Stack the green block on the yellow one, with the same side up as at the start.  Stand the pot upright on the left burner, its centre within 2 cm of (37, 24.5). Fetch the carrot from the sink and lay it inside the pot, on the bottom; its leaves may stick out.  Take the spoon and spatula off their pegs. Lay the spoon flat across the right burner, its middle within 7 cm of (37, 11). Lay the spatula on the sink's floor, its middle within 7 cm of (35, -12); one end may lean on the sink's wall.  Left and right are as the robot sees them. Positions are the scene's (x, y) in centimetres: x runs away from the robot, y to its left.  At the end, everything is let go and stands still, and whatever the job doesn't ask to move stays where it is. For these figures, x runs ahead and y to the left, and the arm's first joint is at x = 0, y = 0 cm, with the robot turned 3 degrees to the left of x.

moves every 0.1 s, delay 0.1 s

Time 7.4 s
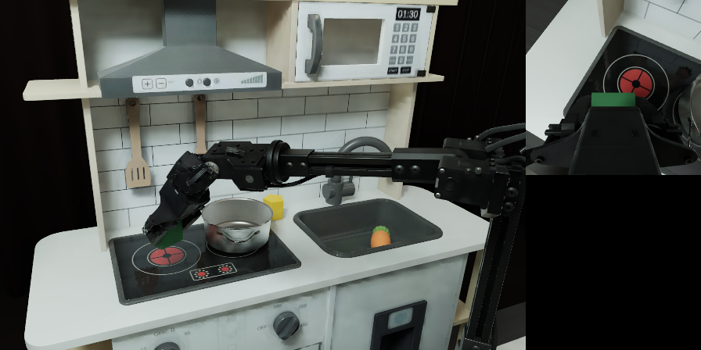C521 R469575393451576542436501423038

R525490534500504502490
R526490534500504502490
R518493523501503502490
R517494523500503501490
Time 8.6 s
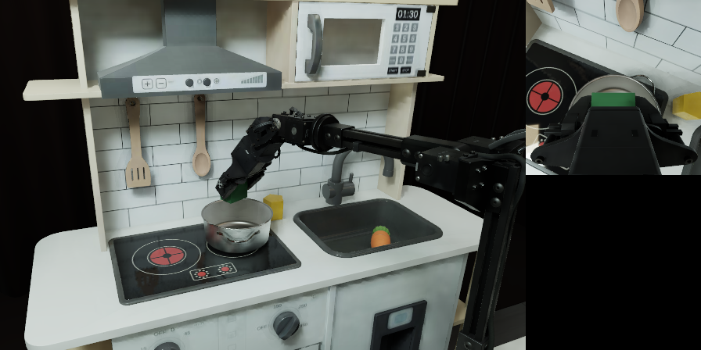C521 R490572423455577546430501429038

R519495526
R524495533500503501490
R519497523500504501490
R518497522
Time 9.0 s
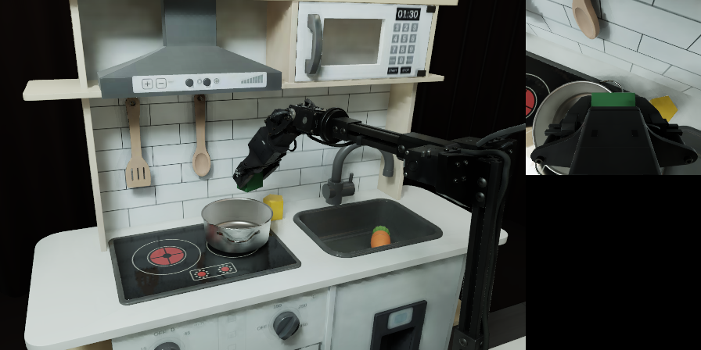C521 R497571433456577546428501430038

R520494526
R522495530500503501490
R517498520499503501490
R512505513499502500490
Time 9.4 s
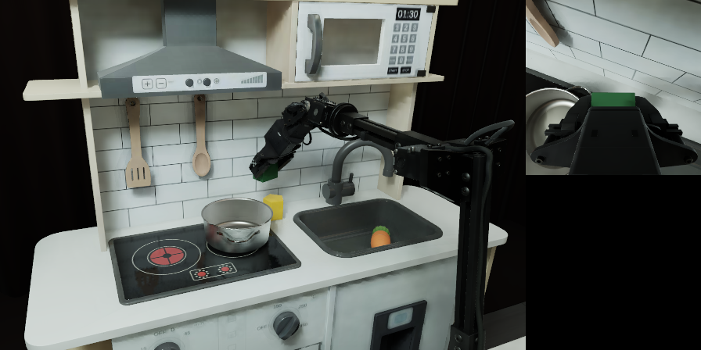C521 R503570441456577547427500431038

R509508512
R509507513
R509507512500502501490
R507502508
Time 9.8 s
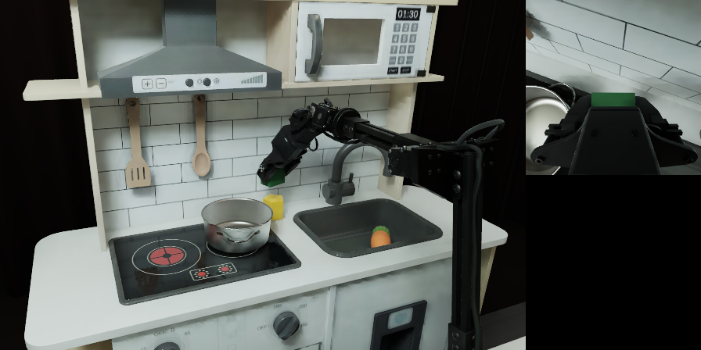C521 R506575444458579545427500432038

R503502505
R501502503
R501505502
R502505502
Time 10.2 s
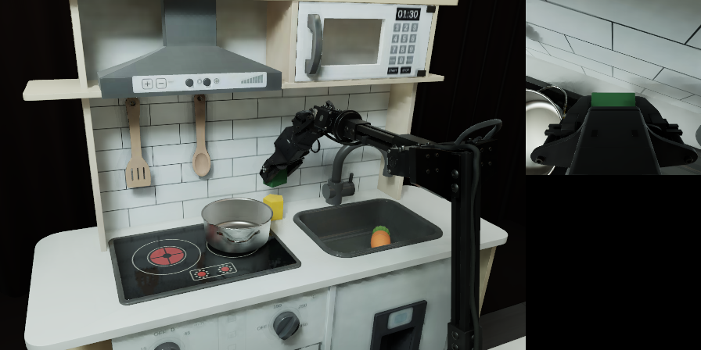C521 R506575446457577547426500432038

R499504500
R496501499
R496499499501499501490
R498498500
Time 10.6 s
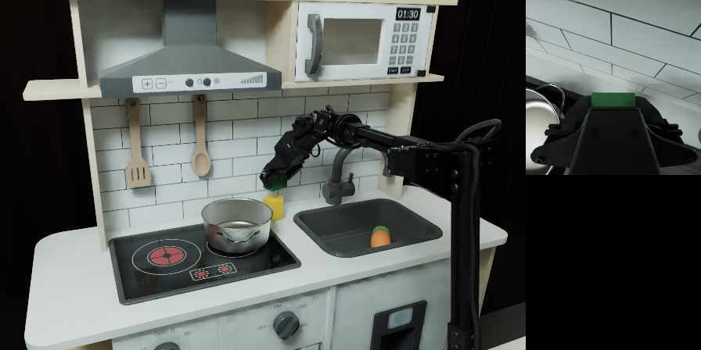C521 R506577446457577547426500432038

R500498500
R499498500
R499498501
R499497501
R499497500
R499497500
R499498501
R499497501
R499497500
R499498500
R499497501
R499497501
R499497500
R499497500
R499497501
R499497501
R499497500
R499498500
R499498501
R499497501
R499497500
R499497500
R499498501
R499497501
R498501499
R496505499
R496506498501498501490
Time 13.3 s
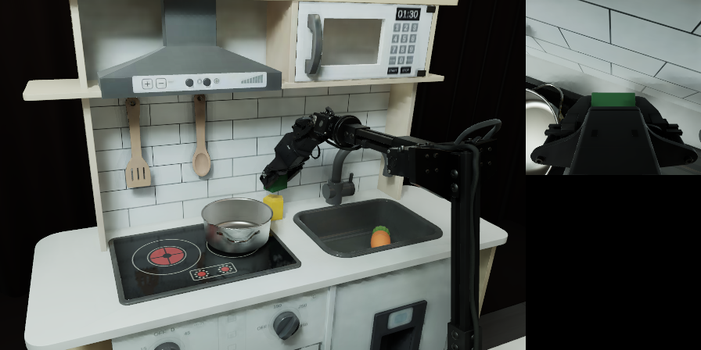C521 R507578446458577547426500433038

R495503498
R496504498
R497504499
R497506499
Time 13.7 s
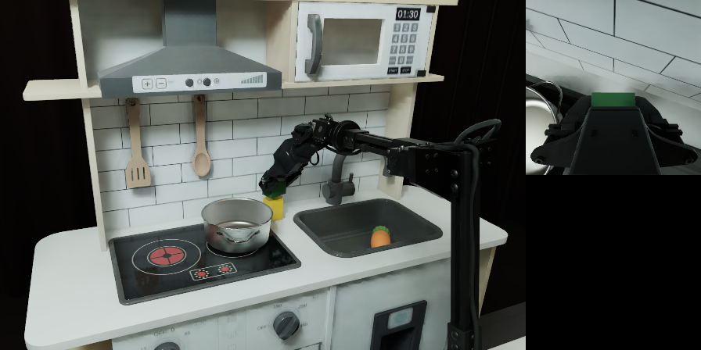C521 R506581445457577547427501432038

R497504500
R497501500500499501514
R497500500500499501513
R498499500500500500512
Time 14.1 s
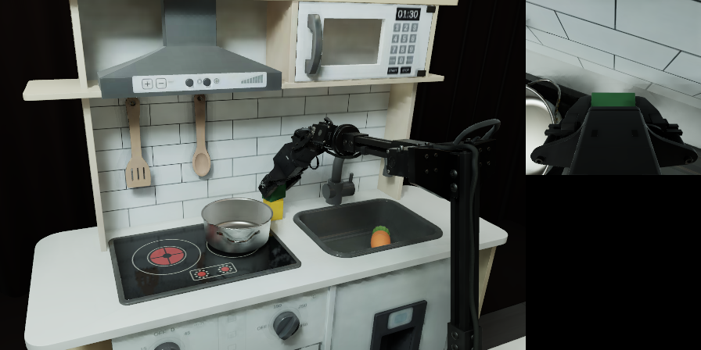C521 R506582445457577547427500432048

R498499500
R498499499
R497499500
R497499500
R498499500
R498498500
R498499500
R498498500
R498499500
R498499500
R498499500
R498499500
R498499500
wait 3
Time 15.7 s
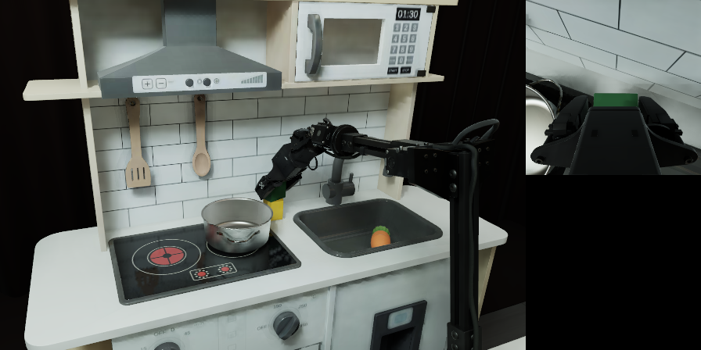C521 R505582445456577547427500432050

hold
R507488495
R513477490
R518464484500502500500
R520451478502503500500
R503465477500504498500
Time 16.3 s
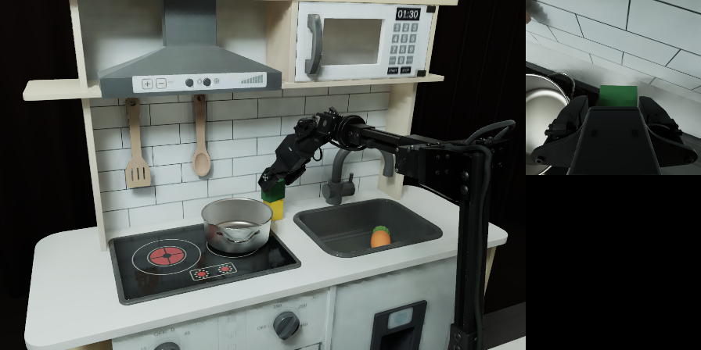C521 R508573439457578545428500431050

R485483477497504496500
R472494476496502495500
R474496480497499497500
R474500481496499497485
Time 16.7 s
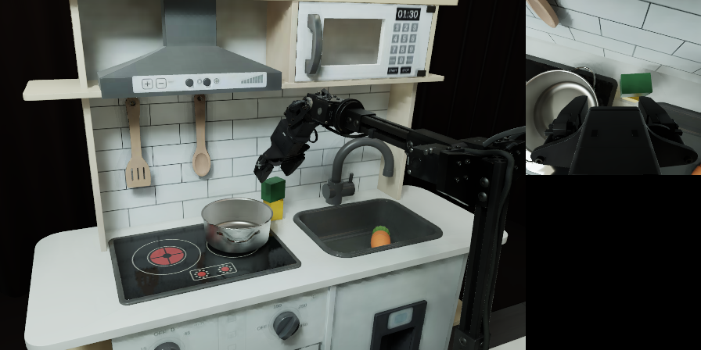C521 R502569431463582543424500435050

R474504480494503495485
R469508477493503494491
R476507484495500496500
R477505483495500496500
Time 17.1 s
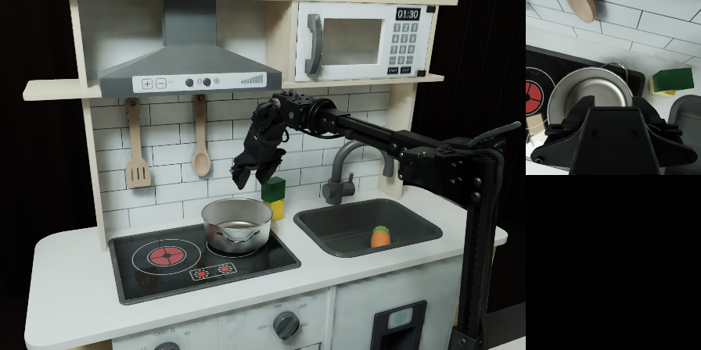C521 R493571424470587538421500438035

R476504481494503495500
R472504479494502495500
R480504485496501496500
R485504488497501497500
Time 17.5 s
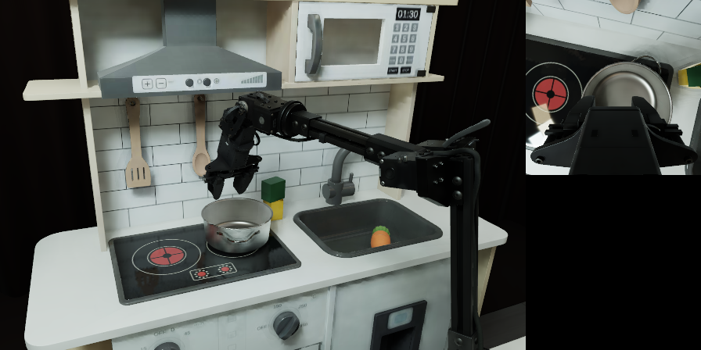C521 R484573417477592533419500442035

R487503490497502497500
R487504490497501497500
R489504491498501498500
R492503493498501498500
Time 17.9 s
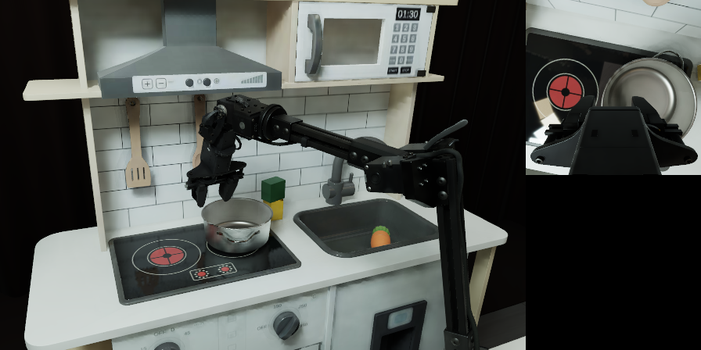C521 R480575414480593530417500444035

R496503497
R499506499499501498500
R499506499
R500507499499501498500
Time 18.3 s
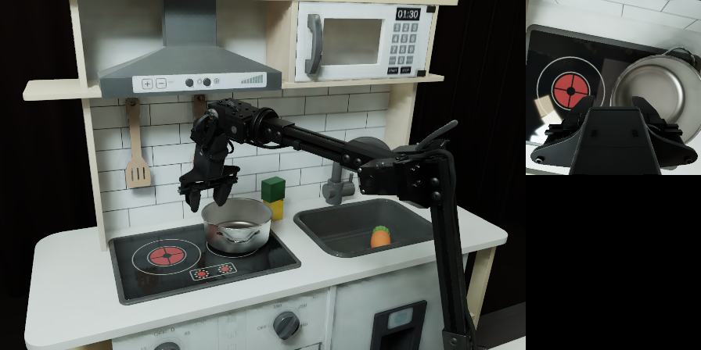C521 R478576413482594528417501445035

R499507499
R500505500499501499500
R501504500
R501502500
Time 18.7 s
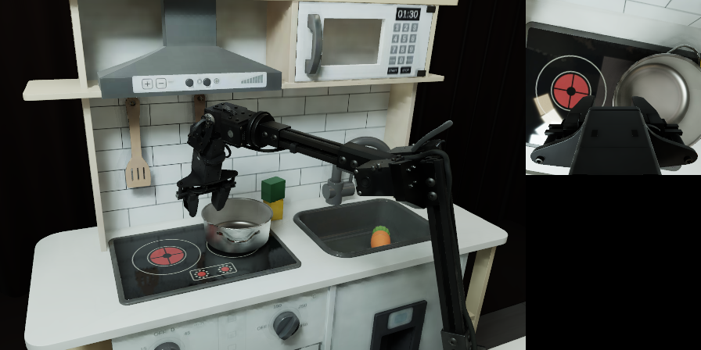C521 R478578412483595528417501445035

hold
hold
R505506503500502500500
R508510506500503501500
R507514506
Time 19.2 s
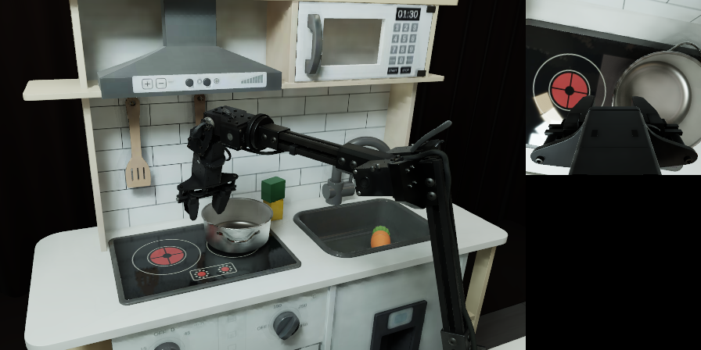C521 R478581412484595527416501445035

R504513504
R504512503
R503506502
R503505503
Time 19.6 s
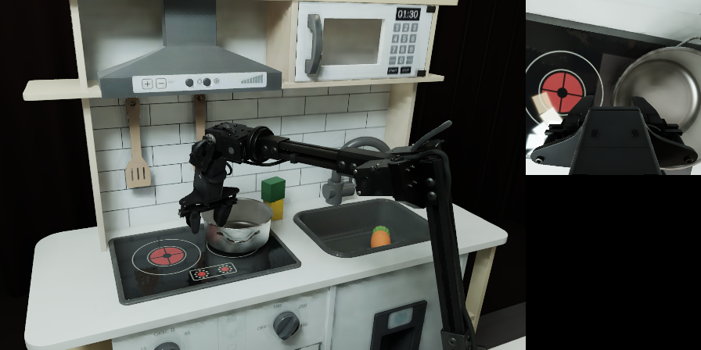C521 R479585412484595526416501445035

R503506503
R503507503500502500500
R503506503
R503503503500501500465
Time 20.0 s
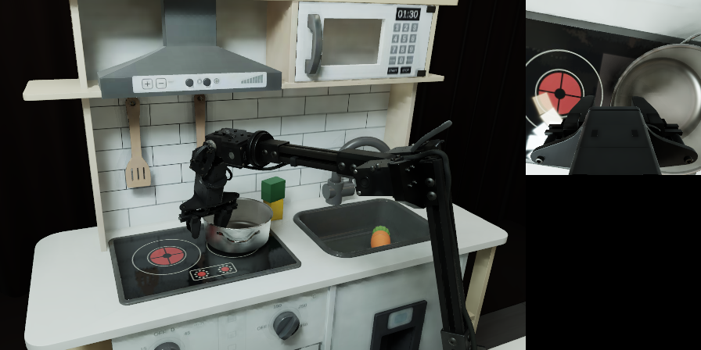C521 R479587412484595527416501446035

R503501503500501500465
R503500503500501500479
R503500503500501500494
R503500503500501500494
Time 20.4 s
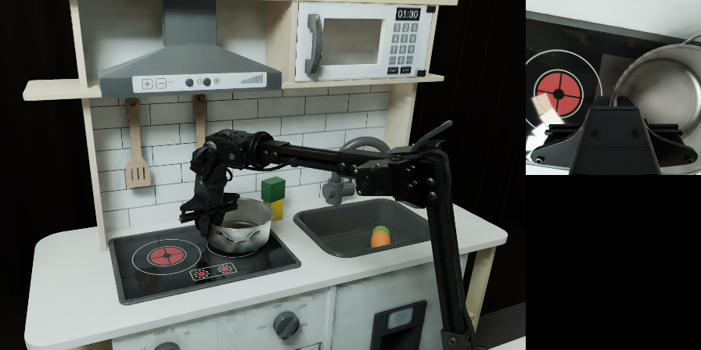C521 R479587413484595527416501446007

R503500503500501500494
R501501501
R498501498500500500494
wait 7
R495491497
R488482492
R479483486500497499494
R469484479501492500495
R474490482501493500495
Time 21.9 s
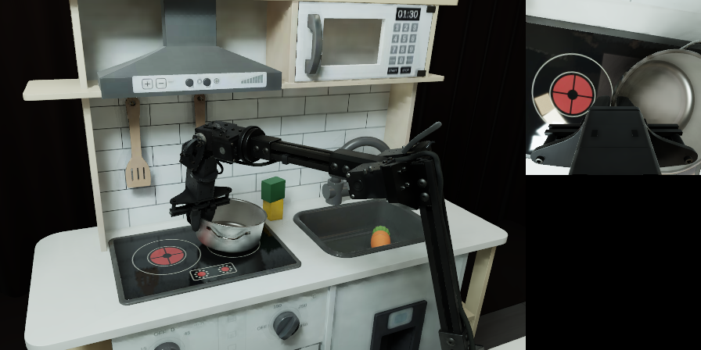C521 R473583409484595526417501445006

R475495481500493500496
R472495481500492500496
R471496481501492500496
R473499480500492499496
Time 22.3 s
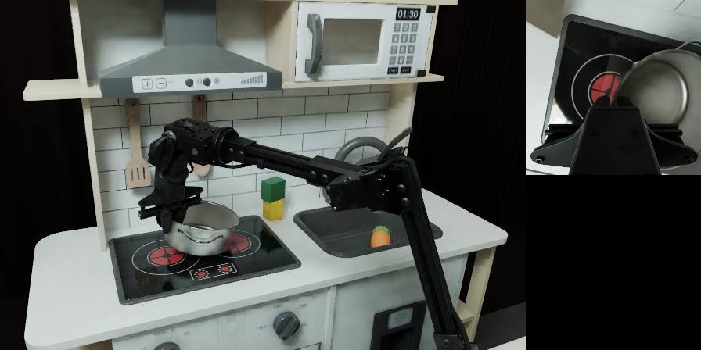C521 R462582403481595525422501438006

R477500483500493499496
R482500487501494500496
R488504490501496500496
R493506493
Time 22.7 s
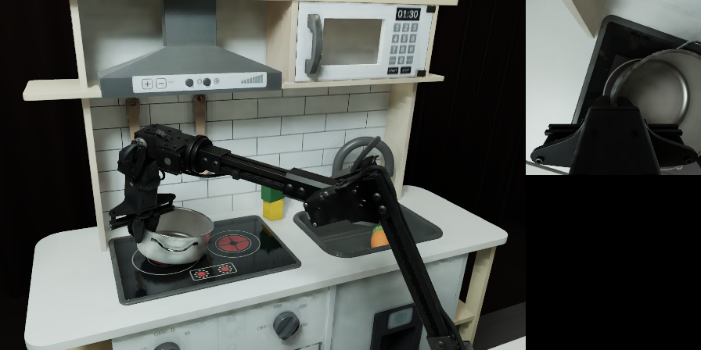C521 R455583398481595524425502433006

R494506495
R494506495
R494505495
R495507495
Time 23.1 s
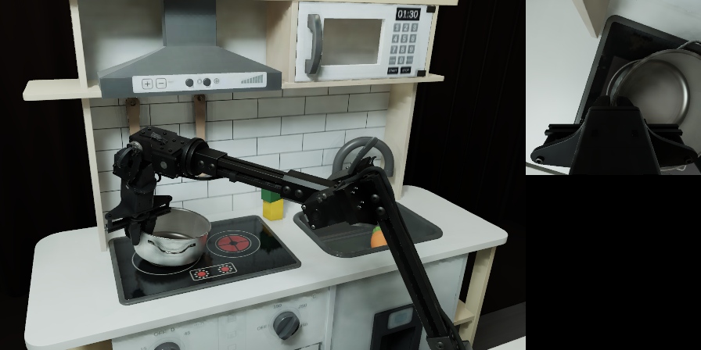C521 R455583398481595526425503433006

R495510495
R495511495
R496512495
R497510496499499499524
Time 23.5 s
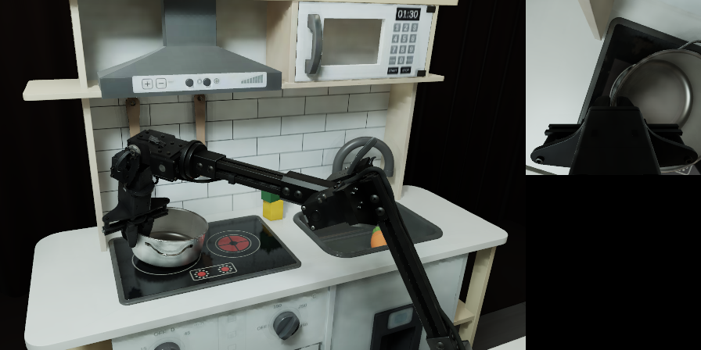C521 R454584397479594527426503433006

R498508496498499499524
R498507496498498499517
R499501497
R499499498
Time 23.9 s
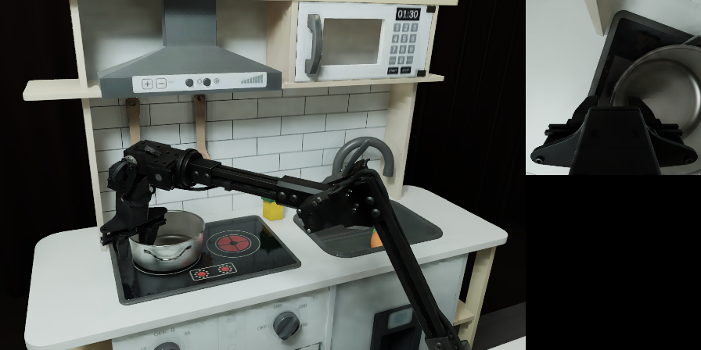C521 R453588397481595525426503433028

R499499498
R499498498
R499499498
R499498498
R499499498
R499499498
R499498498
R499499498
R499498498
R499499498
R499498498
R499498498
R499498498
R499498498
R499499498
R499499498
hold
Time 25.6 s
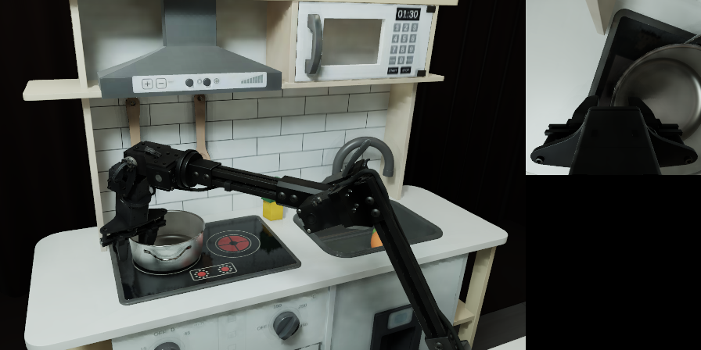C521 R453588396481595524426502433028

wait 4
R500490499
R501481500500500499500
R505465502
R508455504
R518467510500504501500
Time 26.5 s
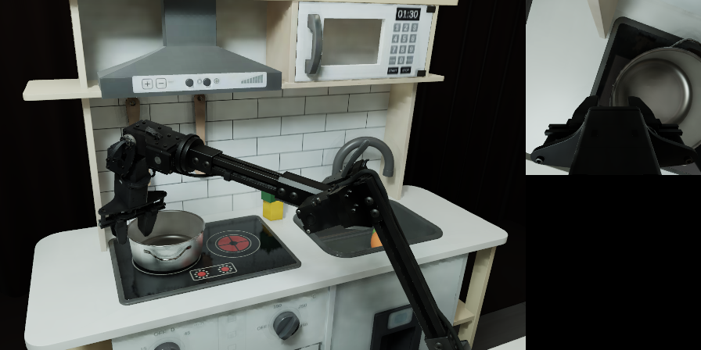C521 R454575396480595524426502432028

R528484516500509501500
R536489519500512501500
R526487516501509502500
R528493515501508501523
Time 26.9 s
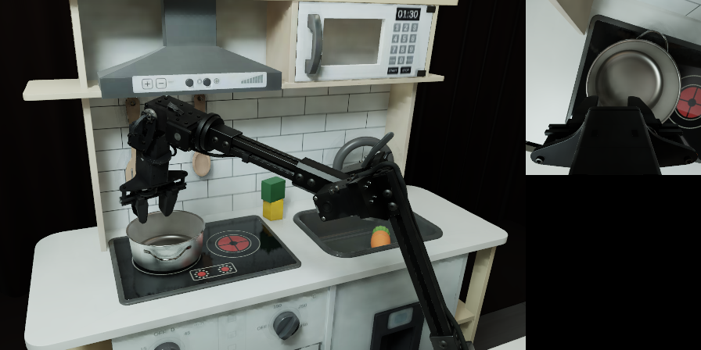C521 R463571400482595525421501439028

R533502515500509500523
R537504516500510500513
R539501518500511501500
R539502517500511501500
